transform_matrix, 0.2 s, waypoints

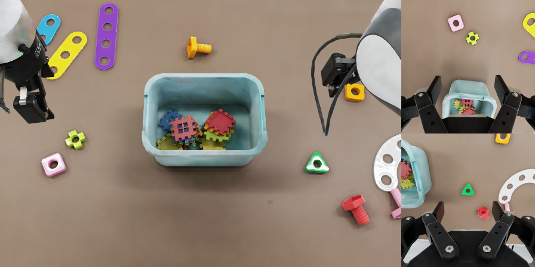R 493 -255 245, -1 2 -100, 5 -100 -2, 80. L 450 276 252, 0 0 -100, 98 19 0, 79. Camera 150 0 856, 38 2 -93, 6 -100 1
right matrix: 0.999 0.050 -0.007 0.493 0.050 -0.999 0.016 -0.255 -0.006 -0.016 -1.000 0.245; gripper: 0.080
left matrix: -0.189 0.982 0.003 0.450 0.982 0.189 -0.003 0.276 -0.003 0.002 -1.000 0.252; gripper: 0.079

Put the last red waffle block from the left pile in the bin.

right matrix: 0.998 0.060 -0.003 0.484 0.060 -0.998 -0.002 -0.265 -0.003 0.002 -1.000 0.250
left matrix: -0.191 0.982 0.003 0.450 0.982 0.191 -0.001 0.276 -0.001 0.002 -1.000 0.252; gripper: 0.080
